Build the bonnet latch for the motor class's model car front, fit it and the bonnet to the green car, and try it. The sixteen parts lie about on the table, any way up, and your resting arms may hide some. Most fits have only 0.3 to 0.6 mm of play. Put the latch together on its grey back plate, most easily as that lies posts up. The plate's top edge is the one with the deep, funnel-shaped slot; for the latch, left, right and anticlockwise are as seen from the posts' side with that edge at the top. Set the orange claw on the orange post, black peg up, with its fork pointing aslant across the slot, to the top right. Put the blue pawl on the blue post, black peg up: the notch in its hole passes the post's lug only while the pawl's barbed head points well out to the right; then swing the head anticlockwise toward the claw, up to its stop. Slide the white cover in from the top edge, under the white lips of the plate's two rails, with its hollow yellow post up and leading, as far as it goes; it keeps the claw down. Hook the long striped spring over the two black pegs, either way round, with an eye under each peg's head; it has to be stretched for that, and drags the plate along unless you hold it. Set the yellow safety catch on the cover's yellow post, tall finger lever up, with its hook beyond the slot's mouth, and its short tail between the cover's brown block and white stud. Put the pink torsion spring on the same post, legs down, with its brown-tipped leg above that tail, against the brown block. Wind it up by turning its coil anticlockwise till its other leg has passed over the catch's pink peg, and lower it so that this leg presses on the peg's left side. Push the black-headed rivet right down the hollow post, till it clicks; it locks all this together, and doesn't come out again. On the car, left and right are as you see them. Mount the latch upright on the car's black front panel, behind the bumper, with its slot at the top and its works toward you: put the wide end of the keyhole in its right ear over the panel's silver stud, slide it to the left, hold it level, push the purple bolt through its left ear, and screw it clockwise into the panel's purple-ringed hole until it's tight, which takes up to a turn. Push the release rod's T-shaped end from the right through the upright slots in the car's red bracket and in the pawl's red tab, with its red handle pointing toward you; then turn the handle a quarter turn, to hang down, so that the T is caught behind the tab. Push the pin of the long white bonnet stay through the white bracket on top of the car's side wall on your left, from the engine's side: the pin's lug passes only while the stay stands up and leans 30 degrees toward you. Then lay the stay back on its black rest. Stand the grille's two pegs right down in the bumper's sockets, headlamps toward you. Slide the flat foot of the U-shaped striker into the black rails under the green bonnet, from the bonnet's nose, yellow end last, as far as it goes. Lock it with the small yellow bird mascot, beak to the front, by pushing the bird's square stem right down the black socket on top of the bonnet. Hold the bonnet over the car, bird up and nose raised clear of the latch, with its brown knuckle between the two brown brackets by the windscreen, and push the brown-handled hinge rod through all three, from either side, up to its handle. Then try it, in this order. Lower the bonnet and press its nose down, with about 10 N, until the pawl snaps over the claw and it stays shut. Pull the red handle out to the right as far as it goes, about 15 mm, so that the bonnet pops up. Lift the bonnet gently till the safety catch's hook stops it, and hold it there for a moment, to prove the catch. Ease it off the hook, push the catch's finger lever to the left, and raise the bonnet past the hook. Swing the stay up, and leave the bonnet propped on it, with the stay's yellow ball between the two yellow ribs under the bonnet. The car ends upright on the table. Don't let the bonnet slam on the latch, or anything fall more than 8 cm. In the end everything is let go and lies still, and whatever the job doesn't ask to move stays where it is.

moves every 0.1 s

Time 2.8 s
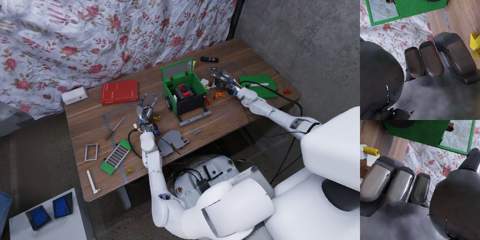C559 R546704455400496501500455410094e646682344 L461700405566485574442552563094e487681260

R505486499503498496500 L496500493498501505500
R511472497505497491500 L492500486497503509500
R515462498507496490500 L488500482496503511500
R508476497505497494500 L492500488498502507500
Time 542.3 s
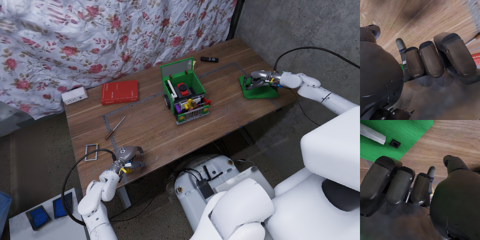C559 R604717440468595493515498401022e686655335 L450723325529596503467507594031e469645221

R519499513 L485500492500504507500e501503501
R519500513500501499500 L486501492500504507500e501505502
R524502516500501498500 L482503489500505509500
R531504521501503497500 L479503487500506511500
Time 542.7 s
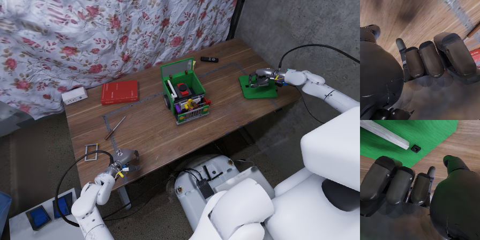C559 R615719447472596495511498401022e686654337 L442725319515599501474503596031e469646221

R518501512 L486501492500504507500
R518502512501501499500 L486503492500504507500
R523504516501501498500 L482507489499505510500
R528505520501503497500 L480508487499505510500
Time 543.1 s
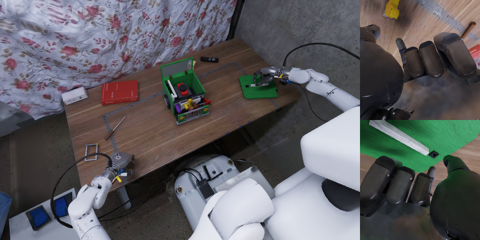C559 R625721452475597496508498400022e686653339 L436728315502600500480501598031e469645222

R518502514 L487504492500504507500
R513502511 L494501496500502503500
R512504510500500499500 L498498500
R513504510
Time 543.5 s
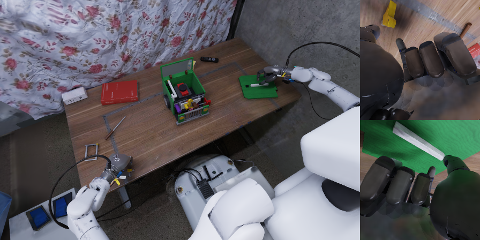C559 R632723457476597497507498400022e684652342 L433729314498600500482500598031e469645222

R509502508501501499500
R507502506
R505501505
R504501505
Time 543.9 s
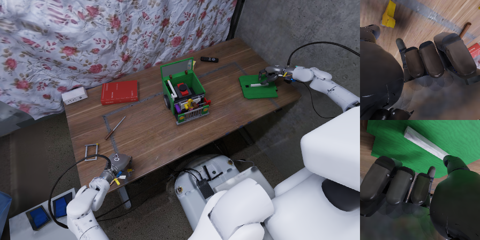C559 R635725459477597497506498400022e683652343 L433729314498600500483500598031e468645222

R503500505500500500500
R503500505
R503501504500500499500
R501500502
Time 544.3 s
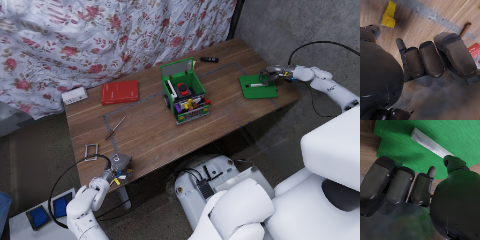C559 R638726460478598497505498400022e682653345 L433729314498600500483500598031e468645222

hold
R498498501
R498498500
R498498500
R499499500
R499498501
R498498501
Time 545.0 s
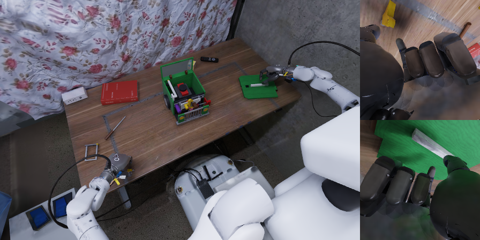C559 R638726461479598497505498400022e682652345 L433729314498600500483500598031e468645222

R497498500
R498498500
R498499500
R498499500
R498499500
R498498500
R498498500
R498498500 L498507499499497499500
R498498500 L496512498499494498500
R498498500 L496514498500494498500
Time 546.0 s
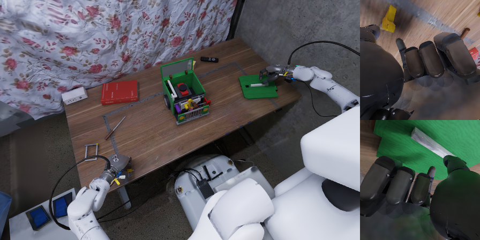C559 R637726461479598497505498400022e682652345 L432731313500600499478501598031e469646222

L498512498500495499500
L498510499500496499500
L500506499
L500506500
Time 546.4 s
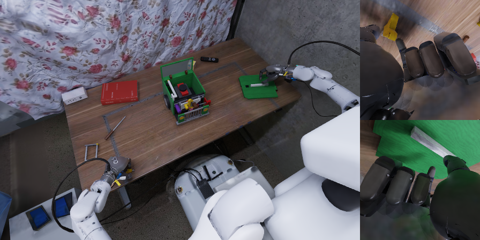C559 R637725461479598497505498400022e682652345 L431734313501600499474501597031e470648222

L500507501
L501509500
L501508500
L500505500
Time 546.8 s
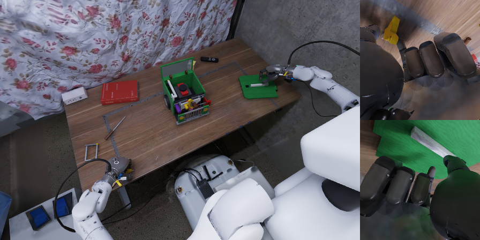C559 R637725461479598497505498400022e682652345 L431737313501600499474501597031e470648223

L500502500
L500501501500500500470
L501501501500500500470
L501501500500499500494
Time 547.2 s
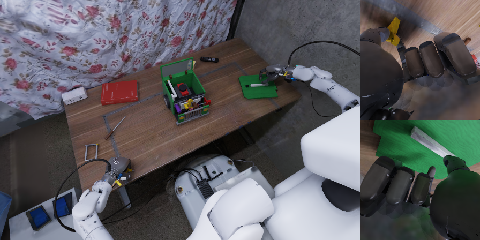C559 R637725461479598497505498400022e682652345 L431737313501600499474501597008e470649223

L500501499500499500494
L501501499500500500494
hold
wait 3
L503487502
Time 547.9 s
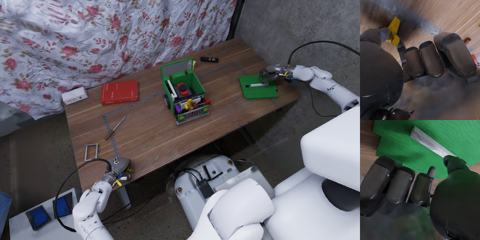C559 R637725461479598497505498400022e682652345 L432736313501600498474502596008e470649222

L506472504
L516477513502498500494
L524491519502497501494
L533500519501497500494
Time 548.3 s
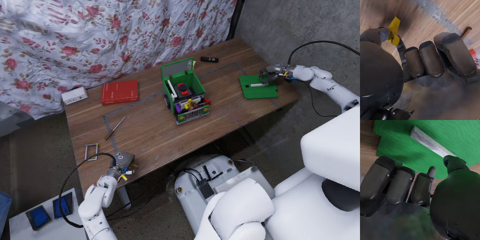C559 R637725461479598497505498400022e682652345 L439730318500600499471501596008e473649217

L523499515
L522498516502498500494
L526499519502497501494
L533500521501497500494
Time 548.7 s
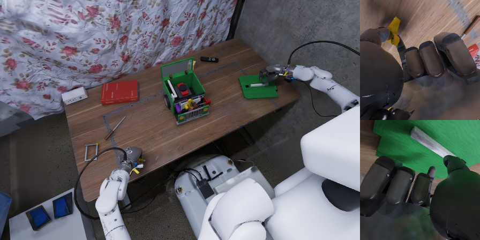C559 R637725461479598497505498400022e682652345 L448730325499600501467499594008e478653214

L525501515
L525500516501498500494
L527500519502497500494
L534500522502498500494
